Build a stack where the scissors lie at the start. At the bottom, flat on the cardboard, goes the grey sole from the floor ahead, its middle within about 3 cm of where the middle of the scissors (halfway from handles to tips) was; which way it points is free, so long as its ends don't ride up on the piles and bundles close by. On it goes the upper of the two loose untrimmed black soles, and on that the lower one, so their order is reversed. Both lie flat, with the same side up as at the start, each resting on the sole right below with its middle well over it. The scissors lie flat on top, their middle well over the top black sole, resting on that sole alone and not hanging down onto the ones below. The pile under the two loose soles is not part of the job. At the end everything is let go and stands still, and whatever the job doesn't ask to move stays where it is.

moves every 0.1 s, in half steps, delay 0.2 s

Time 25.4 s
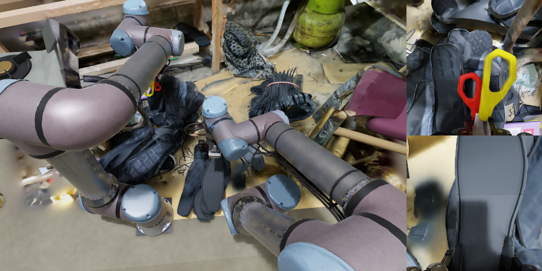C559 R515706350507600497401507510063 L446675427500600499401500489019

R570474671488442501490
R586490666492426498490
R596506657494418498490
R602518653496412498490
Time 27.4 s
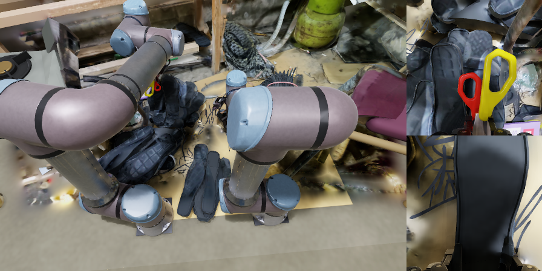C559 R538723397507600502415507448063 L446675427500600499401500489019

hold
hold
hold
hold
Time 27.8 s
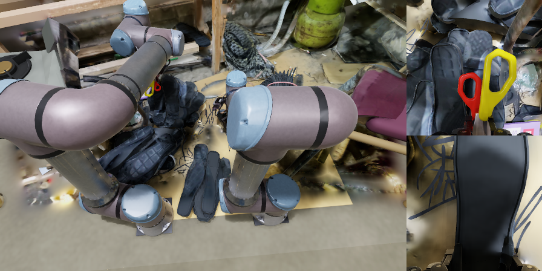C559 R537723397507600502415507448063 L446675427500600499401500489019

hold
R500498500500500500517
R500498500500500500517
R500498500500500500517
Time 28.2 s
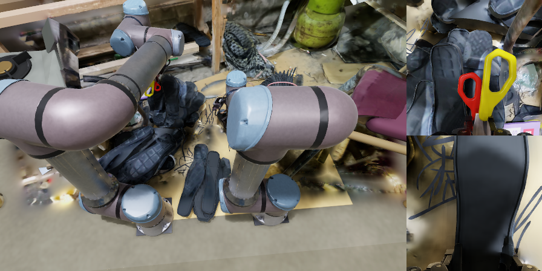C559 R537723397507600502415507448063 L446675427500600499401500489019

R500498502500500500517
R500498502500500500517
hold
hold
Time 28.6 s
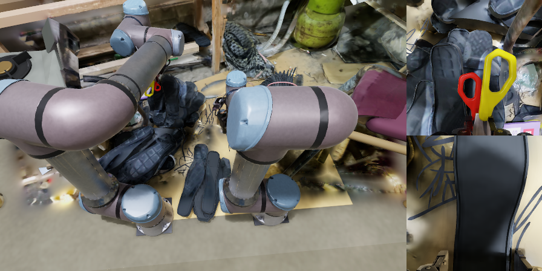C559 R537724397507600502415507448077 L446675427500600499401500489019

hold
hold
hold
hold
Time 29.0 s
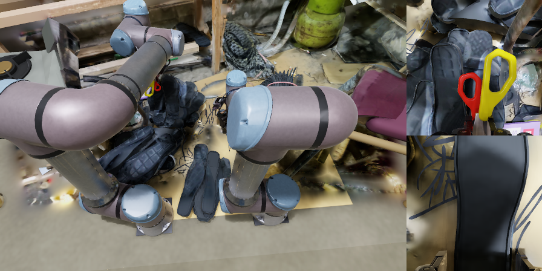C559 R537723397507600502415507448080 L446675427500600499401500489019

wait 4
R496472496
R494442494
R483398475500516502500
R472366457502534504500
R454366422502554506500
R439376393500568508500
R421406362500572508500
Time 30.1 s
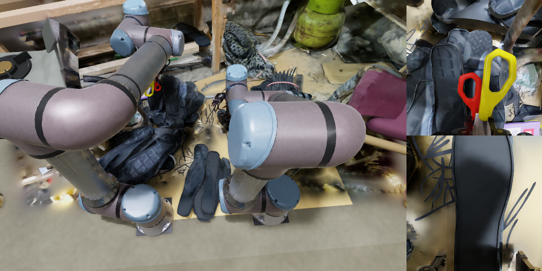C559 R536713395506600501412506453080 L446675427500600499401500489019

R408434338500572508500
R399460323500572508500
R395480313500574508500
R403492329500568506500
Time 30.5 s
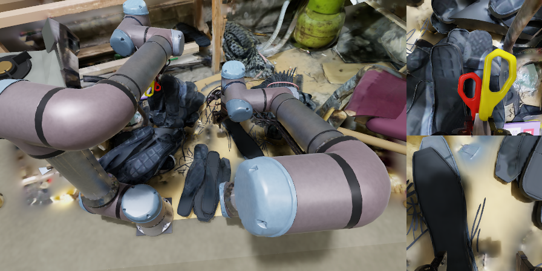C559 R529701383504600501403504476080 L446675427500600499401500489019

R414498346498560506500
R440500389498542504500
R462502428498528502500
R480502459500514502500
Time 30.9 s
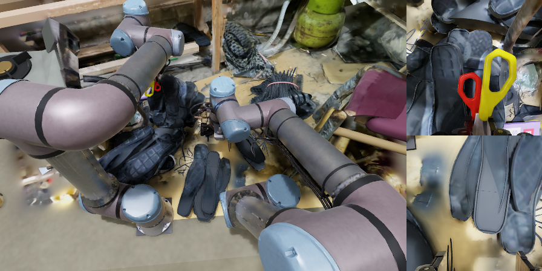C559 R515699360501600500400501508080 L446675427500600499401500489019

R491502478500508500500
R496502490
R498500494
hold
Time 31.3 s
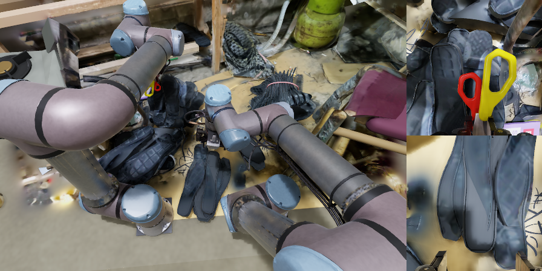C559 R512699354500600500401500517080 L446675427500600499401500489019

hold
hold
hold
hold
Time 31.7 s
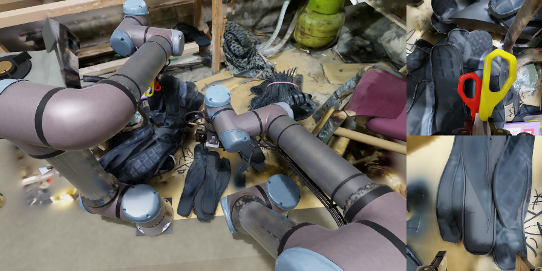C559 R511699353500600500402500518080 L446675427500600499401500489019

R500528496
R500554490
R497586484
R497610480
R497612482
R497608486
R500590490
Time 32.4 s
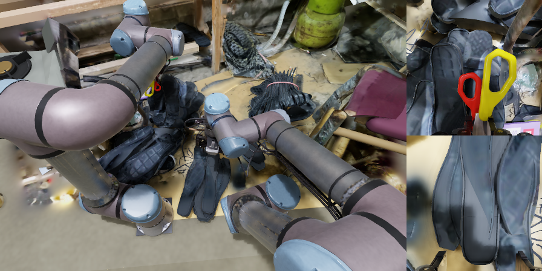C559 R511707351500600500402500517080 L446675427500600499401500489019

R500574494
R500550496
R500532498
R500518500
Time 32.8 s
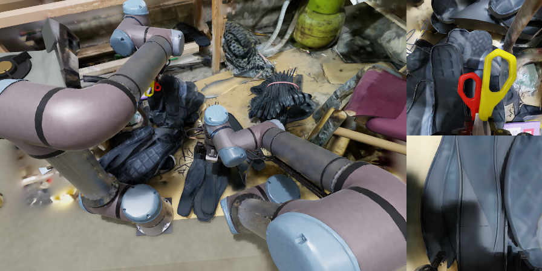C559 R511719350500600500402500517080 L446675427500600499401500489019

R500510500
R500504500
hold
hold
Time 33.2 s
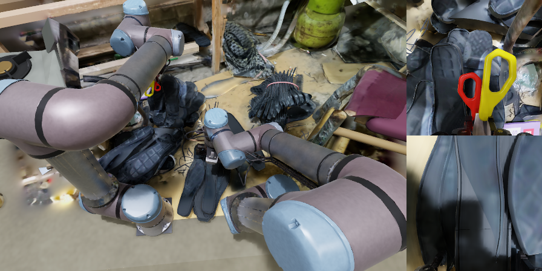C559 R511721350500600500402500517080 L446675427500600499401500489019

hold
R500502500500498500460
R500502500500498500460
R500502500500498500460
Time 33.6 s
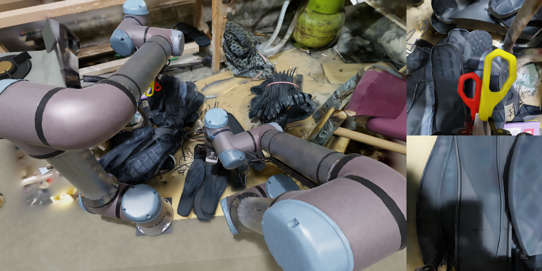C559 R511722350500600500402500517080 L446675427500600499401500489019

hold
R500474508500500500460
R503446516500500500460
R506414540492500502460
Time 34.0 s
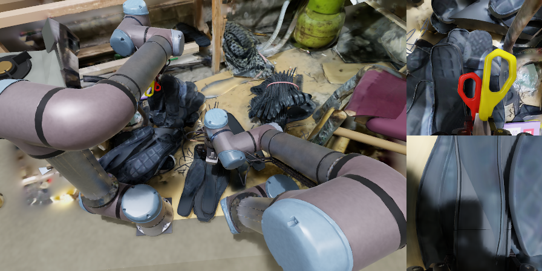C559 R511722350500600500401500517060 L446675427500600499401500489019

R507390564486500503460
R511386602470500505490
R515386633456500508490
R528402653450494508490
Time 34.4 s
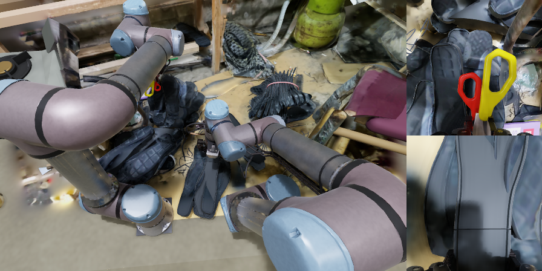C559 R512716353500600498401500517060 L446675427500600499401500489019

R538418664446488509490
R552442654460468506490
R559462639474450503490
R568482625486434501490
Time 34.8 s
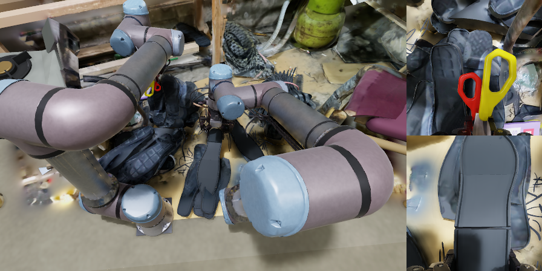C559 R514703368498598481401501515060 L446675427500600499401500489019

R576494614494424500490
R583508608498420500490
R587516604500416500490
R581530592506422502490
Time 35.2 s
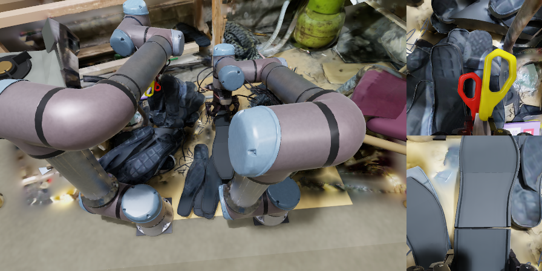C559 R522699386503595470401500490060 L446675427500600499401500489019

R572542583512428505490
R551562564529448513490
R534580544545466522490
R519588527547480526490
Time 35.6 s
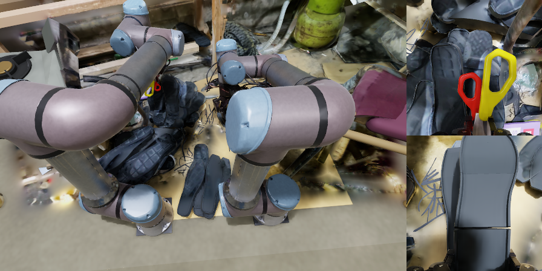C559 R531701397511596474408500461060 L446675427500600499401500489019

R509586516547490528490
R504574508535496520490
R502562504523498513490
R500542502514500507490
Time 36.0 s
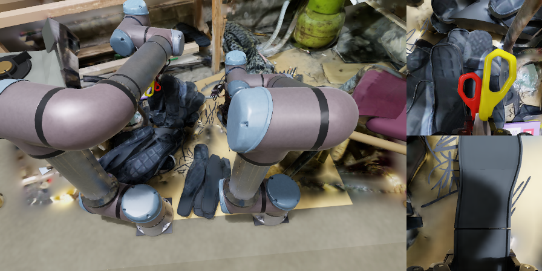C559 R535713402503600493415499448060 L446675427500600499401500489019

R500526500508500504490
R500516500
R500508500
hold
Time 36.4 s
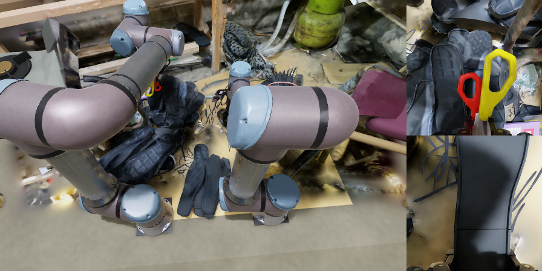C559 R535718403499600501415500448060 L446675427500600499401500489019

hold
hold
hold
hold
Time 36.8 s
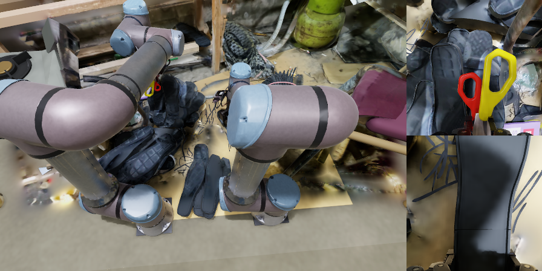C559 R535719403499600502415500448060 L446675427500600499401500489019

R500498500498500500520
R500498500498500500520
R500498500498500500520
R500498502500500500520
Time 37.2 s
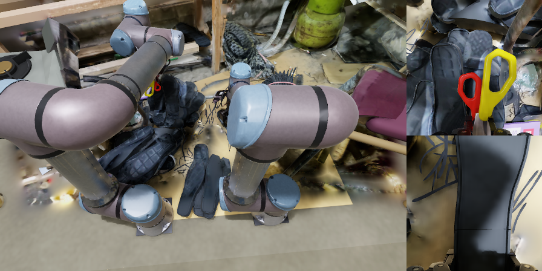C559 R535719402499600502415500448060 L446675427500600499401500489019

R500498502500500500519
R500500500500500500505
hold
hold
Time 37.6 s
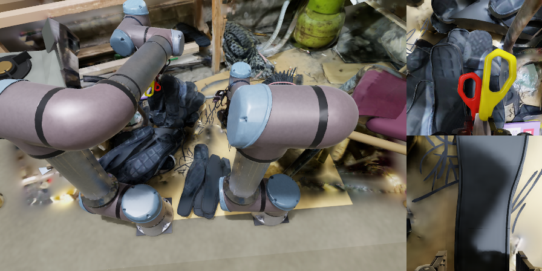C559 R535719403499600501415499448080 L446675427500600499401500489019

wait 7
R500472500
R500444500
R500396502506506502500
R500354504512510503500
R500324504520518505500
R500304504526524507500
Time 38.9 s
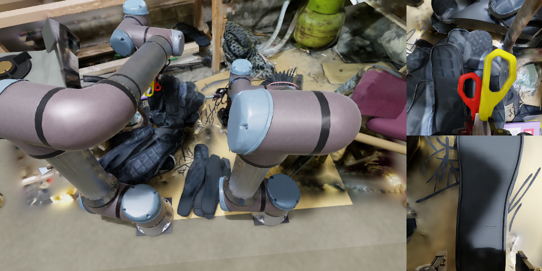C559 R535714402499600501415499448079 L446675427500600499401500489019

R506294504530528509500 L525508487502496500490
R510288506533530510500 L551514473502492500490
R518286505533530510500 L594524451502486500490
R524286507531530511500 L627532434502482500490
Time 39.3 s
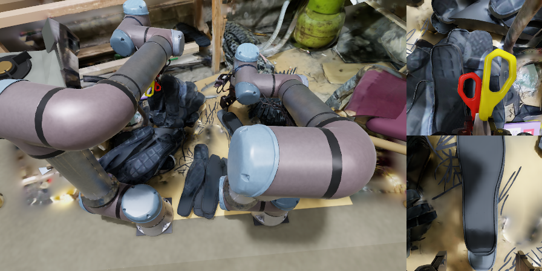C559 R535692403496599511410502456079 L447676427500600499401500489019

R530286507528528509500 L654540420502480502490
R534286506526526509500 L670544412502478502490
R536286506524524507500 L680546407504476502490
R540286506524522507500 L683546403504474502490
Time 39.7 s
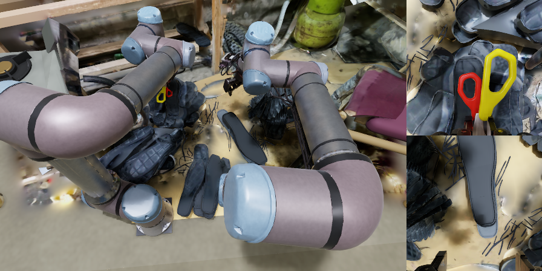C559 R538667404494597524405503468079 L461679420500600500402500482019

R540288506524522507500 L685548403504474500490
R542288506526524507500 L685548403504474500490
R542290506526524509500 L685550403502476500490
R544292506526526509500 L685552401502476500490
